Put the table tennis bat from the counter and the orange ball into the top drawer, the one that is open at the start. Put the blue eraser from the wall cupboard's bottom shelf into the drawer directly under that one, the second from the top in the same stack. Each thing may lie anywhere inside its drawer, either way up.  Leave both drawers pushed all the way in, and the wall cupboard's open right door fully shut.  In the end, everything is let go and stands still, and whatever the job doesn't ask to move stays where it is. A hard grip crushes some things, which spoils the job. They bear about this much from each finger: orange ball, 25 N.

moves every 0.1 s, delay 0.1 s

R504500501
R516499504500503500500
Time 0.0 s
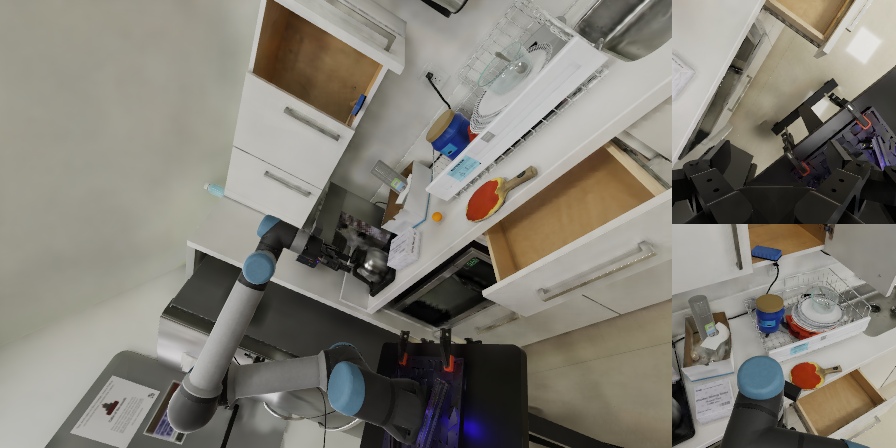C508 R413558444499600500509500400085

R534499508500507500500
R557500513500512500500
R582503517500516500500
R605509520500520500500
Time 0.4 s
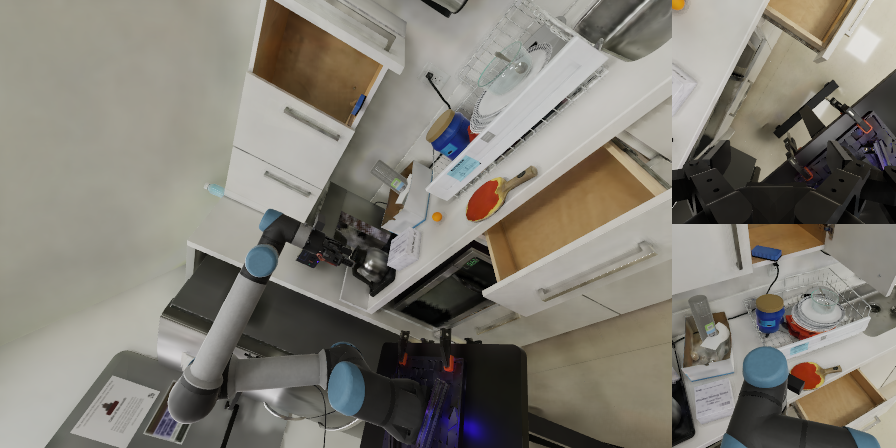C508 R420557446500600500504500400085

R626518520500524500500
R602518515500519500500
R614528512500521500500
R625540509500523500500
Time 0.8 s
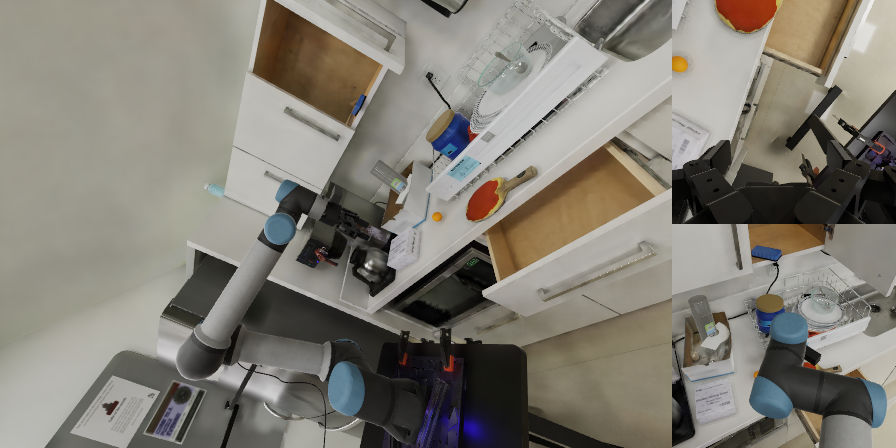C508 R446560451500600500487500401085

R601535506500519500500
R614549502500522500500
R622562498500524500500
R598553496500519500500
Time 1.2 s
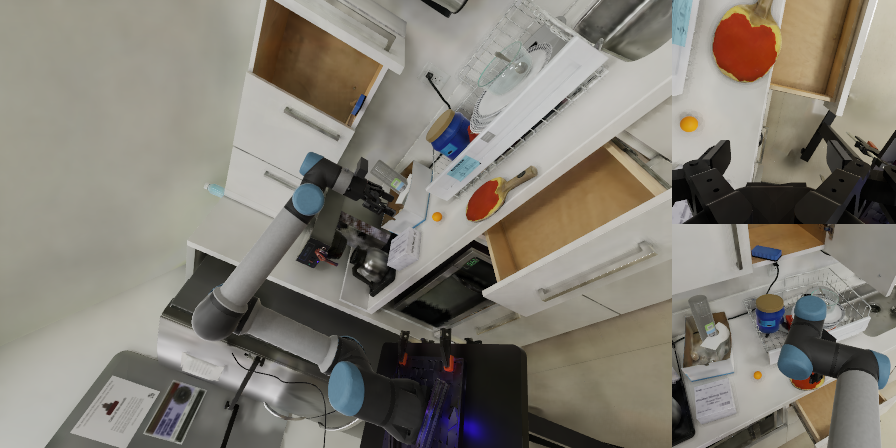C508 R473568453500600500470500405085

R607566492500521500500
R608577487500522500500
R585564488500517501500
R586572484500518501500
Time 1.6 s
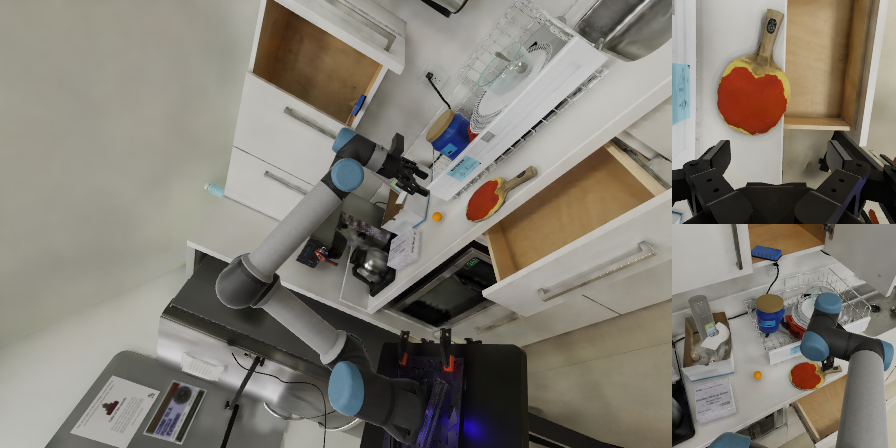C508 R499583451500600500454500411085

R581576482500518501500
R577578480500518500500
R568573481500516500500
R551559484500513500500
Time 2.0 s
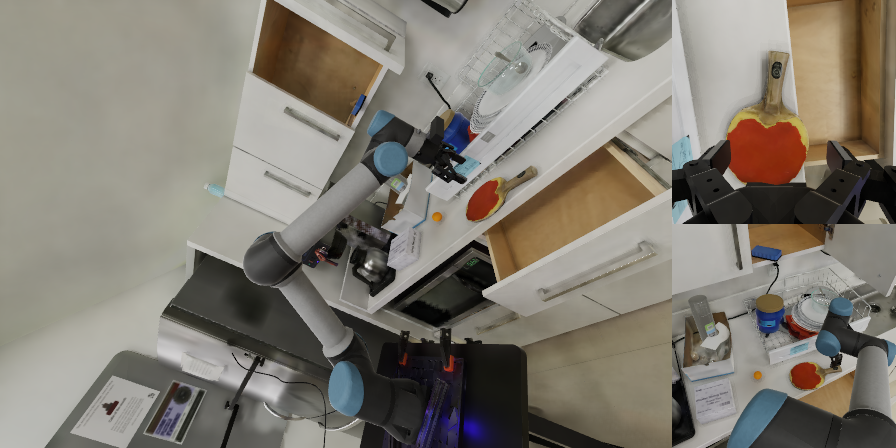C508 R519600447500600500441500419085

R533541488500508500500
R519525492500505501500
R509514495
R504508497
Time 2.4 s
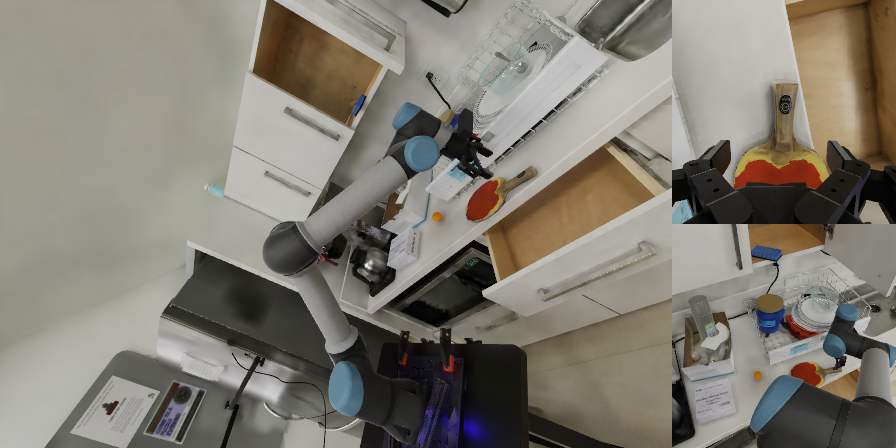C508 R528611444500600500435500424085

R502505498
R500504499
R500503499
R499502499
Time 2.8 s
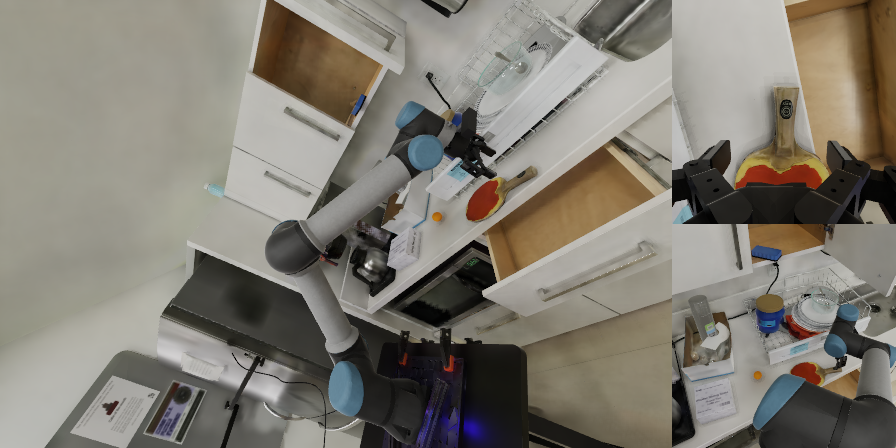C508 R529612444500600500434500425085

hold
hold
hold
hold
R499506500500500499475
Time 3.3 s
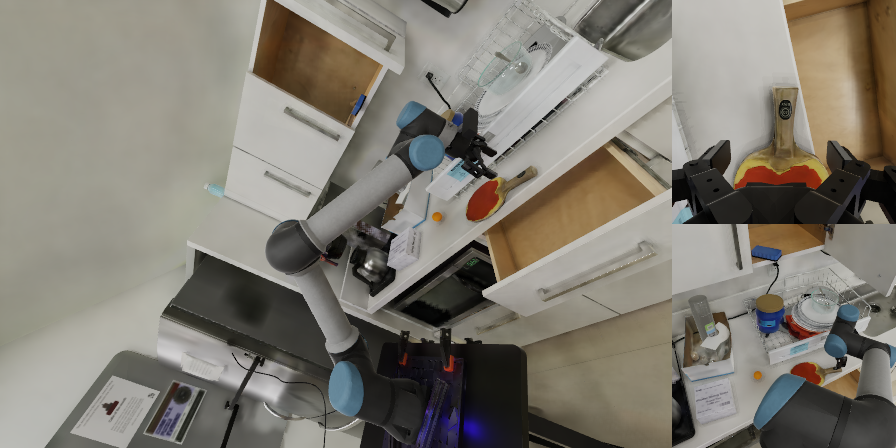C508 R529612444499600500434500425085

R499512499500501499475
R498517498500501499475
R498517498
R498519498500501500487
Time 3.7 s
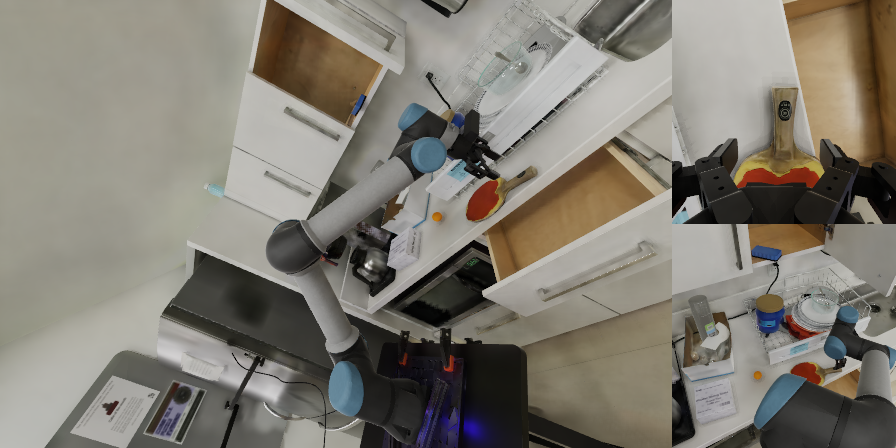C508 R529615443500600500434500425066

R498520498
R498522498500502500500
R499519498
R499521498
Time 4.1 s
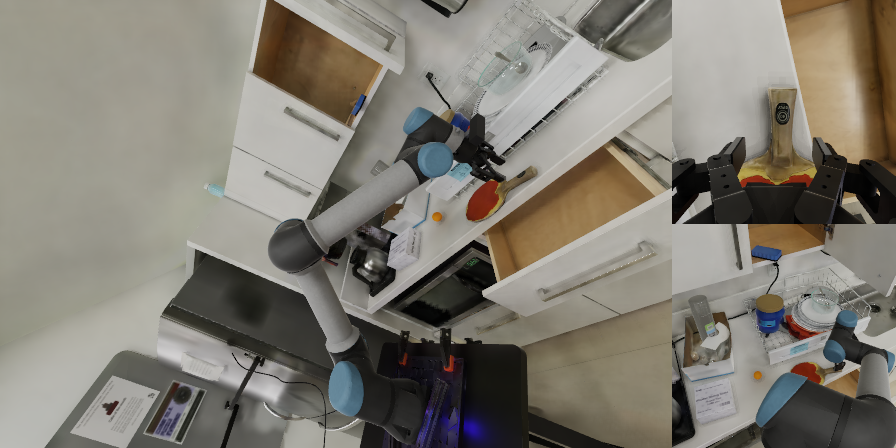C508 R529619443500600500433500426060

R499522498
R499523498
R499520499
R499519499
